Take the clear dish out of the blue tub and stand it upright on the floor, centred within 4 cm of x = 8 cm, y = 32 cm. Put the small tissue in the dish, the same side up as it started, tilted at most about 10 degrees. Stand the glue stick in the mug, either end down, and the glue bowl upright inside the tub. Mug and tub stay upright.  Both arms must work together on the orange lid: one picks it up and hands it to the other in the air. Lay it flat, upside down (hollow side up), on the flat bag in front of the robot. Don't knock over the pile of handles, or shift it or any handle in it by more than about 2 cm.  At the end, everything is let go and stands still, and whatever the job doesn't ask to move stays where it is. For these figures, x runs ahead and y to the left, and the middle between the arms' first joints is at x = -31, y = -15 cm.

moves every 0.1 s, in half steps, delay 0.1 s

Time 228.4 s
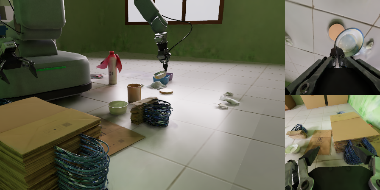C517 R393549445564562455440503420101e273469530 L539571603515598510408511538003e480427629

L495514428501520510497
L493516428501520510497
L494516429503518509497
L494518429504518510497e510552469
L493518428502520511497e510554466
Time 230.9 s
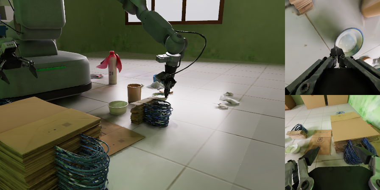C517 R393549445564562455440503420101e273469530 L533593540491598519453478586003e488466574

L499516501
L496512501
L496514504
L497516503
L496518504
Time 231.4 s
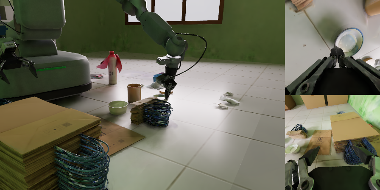C517 R393549445564562455440503420101e273469530 L533596539491598519454479586003e487468571

L497510506
L497504506
L497502503
L497502503
L497502503
L496502501
L496502501
hold
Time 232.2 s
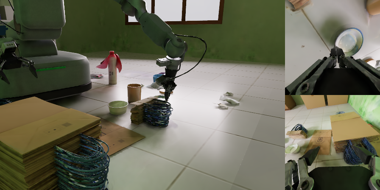C517 R393549445564562455440503420101e273469530 L533597540491598520454478586003e486468570

hold
hold
L500500500500500500514
L500500500500500500511
L500500500500500500508
hold
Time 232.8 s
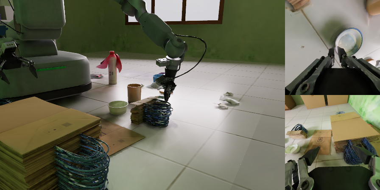C517 R393549445564562455440503420101e273469530 L532597540491598520454478586012e487467572

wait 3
L501476499
L502450496
L486426485494504497500
L464414473490508495500
L442436473490514498500
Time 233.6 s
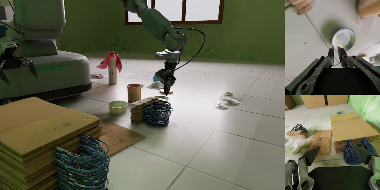C517 R393549445564562455440503420101e273469530 L531586541493598520453479586012e489463580

L432460471489516500500
L431470479490514498500
L437468485490512495500
L434470482490512495506
L434472482490514495506
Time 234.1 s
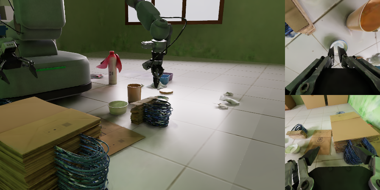C517 R393549445564562455440503420101e273469530 L515575537498599512463488592014e489455598

L434476482489514497505
L431480485492512497500
L430486486492512497500
L428488485490514498500
L431492491492512497500
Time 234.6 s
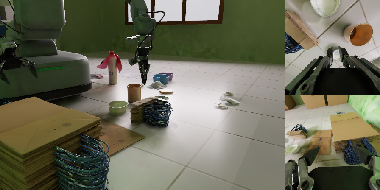C517 R393549445564562455440503420101e273469530 L501571533502600505472496596018e488451606

L430496486490512495500
L428502488492512497500
L431508491492512497500
L439512491492512497505
L442516494494510497505
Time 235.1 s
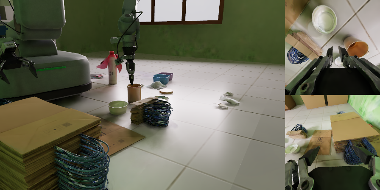C517 R393549445564562455440503420101e273469530 L483573530507600496483505598020e486451609

L452518493494508497505
L452520490494508500500
L462520494496508498500
L466520493496506498500
L470520495496506498500
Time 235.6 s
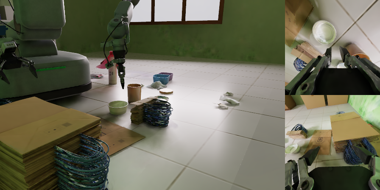C517 R393549445564562455440503420101e273469530 L473578529509599491490510599024e485454609

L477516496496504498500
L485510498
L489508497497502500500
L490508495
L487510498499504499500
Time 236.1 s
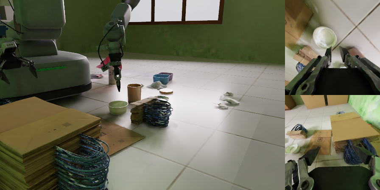C517 R393549445564562455440503420101e273469530 L469581528510599489492512599024e484457609

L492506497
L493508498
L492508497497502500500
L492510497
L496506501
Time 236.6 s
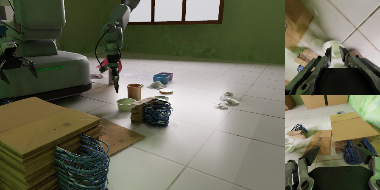C517 R393549445564562455440503420101e273469530 L467583528510599487495513599024e484458607

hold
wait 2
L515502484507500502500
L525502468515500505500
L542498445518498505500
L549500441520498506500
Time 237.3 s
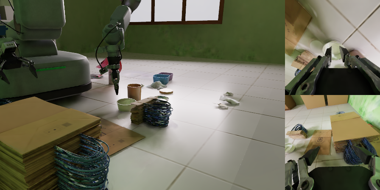C517 R393549445564562455440503420101e273469530 L469583524506600498495503600024e485462599

L550502439520498506500
L553502445521498505500
L544518456518498505500
L538536467514496503500
L524548494510496502500
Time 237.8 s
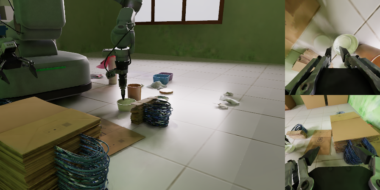C517 R393549445564562455440503420101e273469530 L477586512500599513495487599024e486468581

L514548506
L505540512
L500532508
L500516503500500500475
L500506503500500500475
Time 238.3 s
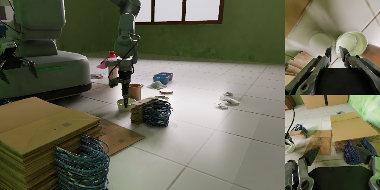C517 R393549445564562455440503420101e273469530 L479595513500599516494484598014e483472575

L501500499500500500486
hold
hold
hold
hold
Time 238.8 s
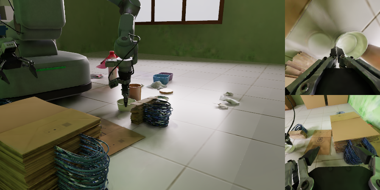C517 R393549445564562455440503420101e273469530 L479595513500599516494484599003e483472575

hold
L501482499
L500466500
L500442497
L497430494
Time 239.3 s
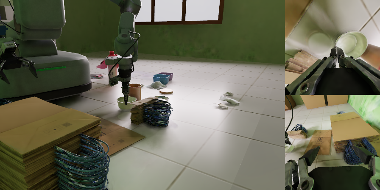C517 R393549445564562455440503420101e273469530 L479591513500599517494483598003e485471576

L499440490e524464508
L497456491e521468502
L501478499
L499492501
L497498503
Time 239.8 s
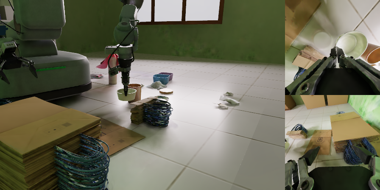C517 R393549445564562455440503420101e273469530 L480581512500599516494484599003e489464578

hold
hold
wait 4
L503474509500506500497
L505448517500512500497
L512432533499520499497
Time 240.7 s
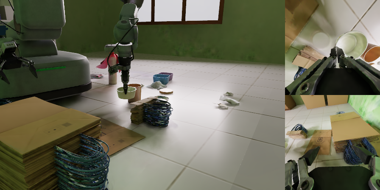C517 R393549445564562455440503420101e273469530 L480576515500599517497483599003e490461582

L515426549497524500497
L518446560500522500497e518438557
L516466556500518500497e511444550
L514484558499516501497
L518492563500516500497
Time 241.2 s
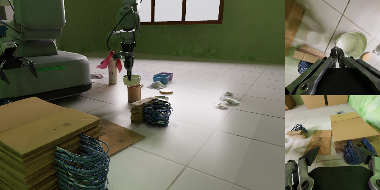C517 R393549445564562455440503420101e273469530 L486564530503599516515484598003e493449595

L518496566500516500497
L513500564499514501497
L516502567500512500497
L516502567500514500497
L516502567500514500497
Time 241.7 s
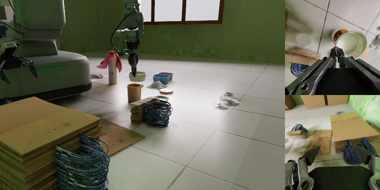C517 R393549445564562455440503420101e273469530 L492563546506599515528484595003e490440609

L516502567501514501497
L515502566501514501497
L519502567500512500497
L516504570500512500497
L515504568501514501497
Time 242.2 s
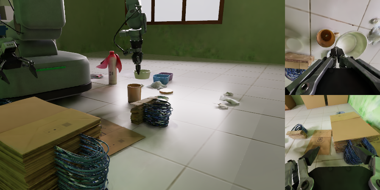C517 R393549445564562455440503420101e273469530 L498563564508599514539484591003e486432620

L515504568501514501497
L519506567500512500497
L519508570501512501497
L517508571501514501497
L520508571501512499497
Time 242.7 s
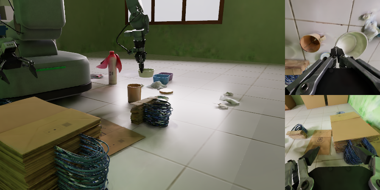C517 R393549445564562455440503420101e273469530 L503564578509599512550485585003e481425628

L519510573503512500497
L517510571501514501497
L519510573501512501497
L519510576503512500497
L522510573503512500497
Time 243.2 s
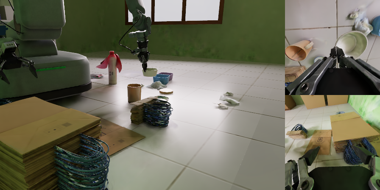C517 R393549445564562455440503420101e273469530 L509567597511599511562484577003e476418633

L520510574501512501497
L520510574500512500497
L520510577501512499497
L520510574503512500497
L520510574503512500497
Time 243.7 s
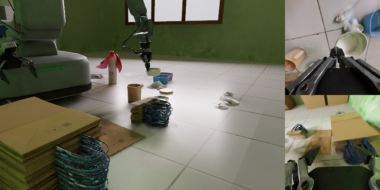C517 R393549445564562455440503420101e273469530 L514569613512599509571485569003e474415636

L523510574503512500497
L520508577503512500497
L523508577503512500497
L521508579503512500497
L523508577503512500497
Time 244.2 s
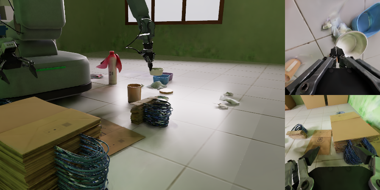C517 R393549445564562455440503420101e273469530 L520571630514599508579484560003e474414636

L520510574501512501497
L520510574501512501497
L519508573503512500497
L517508569503512500497
L515508560503510500497
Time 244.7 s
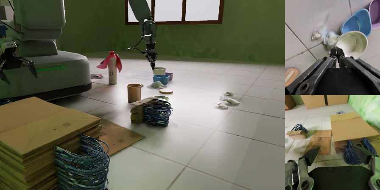C517 R393549445564562455440503420101e273469530 L525573646514599506585485550003e475416634

L515506557503510500497
L512506549503508500497
L511506547503508500497
L505504528
L505502528
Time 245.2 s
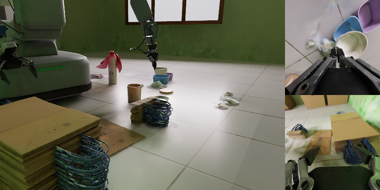C517 R393549445564562455440503420101e273469530 L529575655515599506588484544003e477419633

L506504524500504500497
L504504521
L501502521501504501497
L502502517
L502502520501504501497
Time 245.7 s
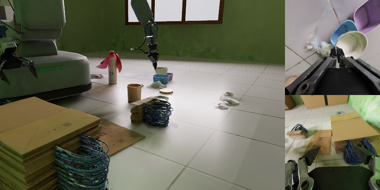C517 R393549445564562455440503420101e273469530 L530575660515599505590484542003e478421632

L502502514
L501504513
L502504514501502501497
L499502517
L500500511
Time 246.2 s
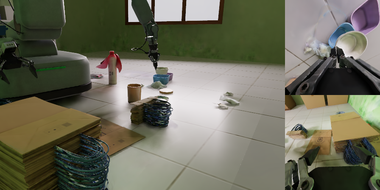C517 R393549445564562455440503420101e273469530 L531575663515599505590484540003e478423631

L498502507
L499502501
hold
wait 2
L500512500500494500497
L503524500500488500497
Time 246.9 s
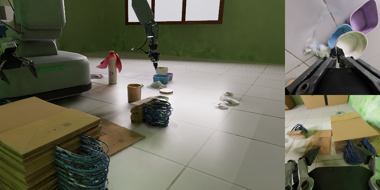C517 R393549445564562455440503420101e273469530 L531576664515599506589484542003e479425630

L501536499500492500497
L501540504
L500538506
L501534507
L501530507
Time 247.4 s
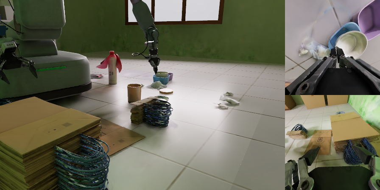C517 R393549445564562455440503420101e273469530 L531586663515599506588484545003e481434626

L501526507
L501516504
L501512504
L501512504
L500514503
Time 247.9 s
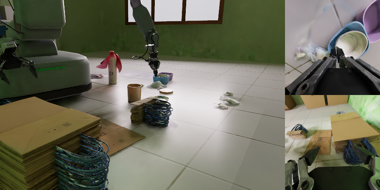C517 R393549445564562455440503420101e273469530 L531591663515599506588484545003e481440624

L500508503
L500508503
L501512501
L500514500
L501506501
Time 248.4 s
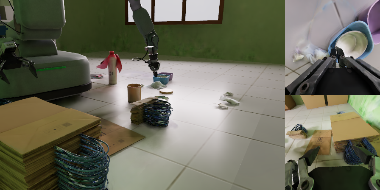C517 R393549445564562455440503420101e273469530 L531594663515599506588484545003e481443623

hold
hold
hold
L500502500500498500514
L500500500500498500509
L499500499500500500506
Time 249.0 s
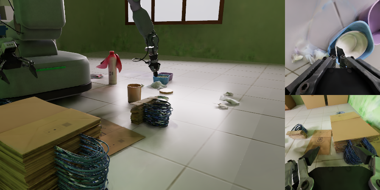C517 R393549445564562455440503420101e273469530 L532594664515599506588484545011e481444623

hold
hold
hold
L499474499
L496448498
L484436485500506503500
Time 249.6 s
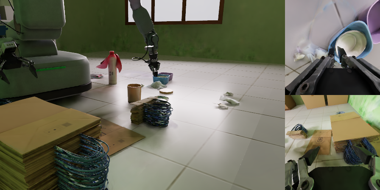C517 R393549445564562455440503420101e273469530 L531591664515599507588484545011e481440624

L463442463498512504500
L451472445494516505510
L446496439494520508510
L447504437494522508513
L451500445496520507508
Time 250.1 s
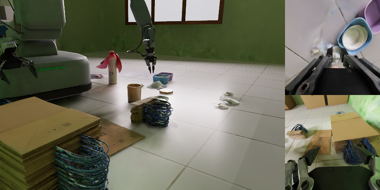C517 R393549445564562455440503420101e273469530 L521581654511599504595489529022e479423631

L455502452497520506510
L458506452497518506507
L462506459497516506509
L466506463498516504506
L471506469498514504507
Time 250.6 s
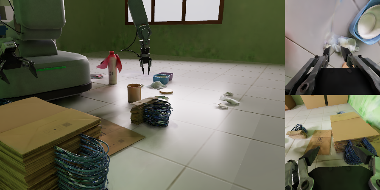C517 R393549445564562455440503420101e273469530 L511582644506600501599494513035e477420632

L474508469498514504505
L480510475498512504506
L481512477497510503500
L488510484499506501500
L488510490500506503500
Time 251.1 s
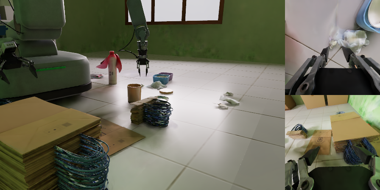C517 R393549445564562455440503420101e273469530 L506584638504600499600496504042e478421632

L489510494500506503500
L488512492500506503500
L492508500
L494508500501502501505
L494510500501504501505
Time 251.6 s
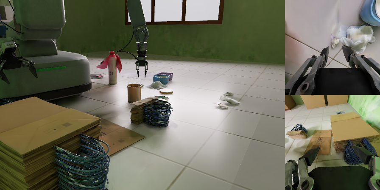C517 R393549445564562455440503420101e273469530 L504587636502600499600498499044e478422631

L493512498
L496506501
L497502503
hold
hold
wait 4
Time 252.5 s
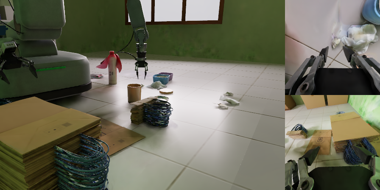C517 R393549445564562455440503420101e273469530 L503588635501600499600499498047e479424630

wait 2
L500504500500508500500
L501508499500516500500
L504512499500524500500
L506516500500530500500
L504528502500526500500
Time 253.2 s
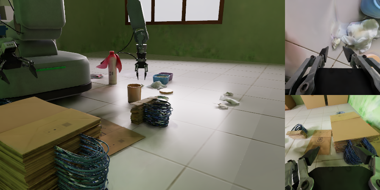C517 R393549445564562455440503420101e273469530 L504591634501600499598499481047e480427629

L503538500500522500500
L501540501500512500500
L503538506
L504532507
L503526506
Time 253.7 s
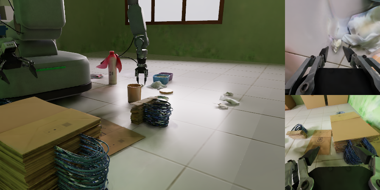C517 R393549445564562455440503420101e273469530 L504600634501600498596499472047e482435625

L504512504500500500463
L503502506500500500463
L503498503500500500473
L501500501500500500481
L501500501500500500481
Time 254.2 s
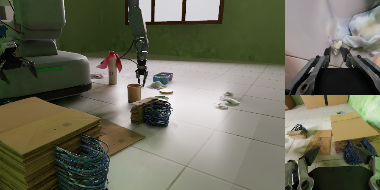C517 R393549445564562455440503420101e273469530 L504602634501600498596499471028e482436624

L500498500500500500483
L500500500500500500483
L500500500500500500483
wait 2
L500472500
L500444500
L503436497
L499446487
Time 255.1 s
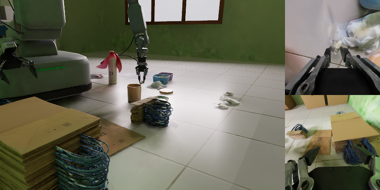C517 R393549445564562455440503420101e273469530 L504593636501600500596499471027e481430627

L499472484
L500492489
L499500490
L502500496
hold
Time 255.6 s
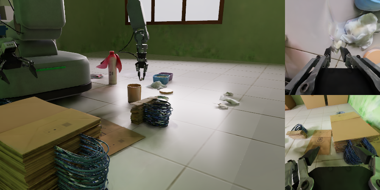C517 R393549445564562455440503420101e273469530 L504590635501600499596499472027e480425630

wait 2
L505498485500492500490
L509498472500482500490
L513500452499472499490
L515500445500466500490
L514500435499464501490
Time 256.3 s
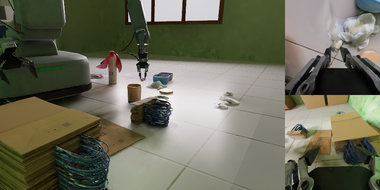C517 R393549445564562455440503420101e273469530 L507589628501600500600499491027e480425629

L516500435497464500490
L515500440497464500490
L515498440500464500490
L518498437500464500490
L518500434497464500490
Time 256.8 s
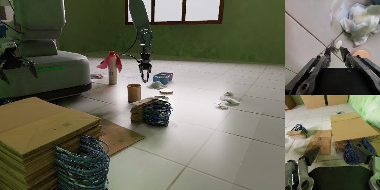C517 R393549445564562455440503420101e273469530 L511589614501600500597499526027e481427628

L516500438499464499490
L516498441500464500490
L516498438499466501490
L519500438499466499490
L519500441500464497490
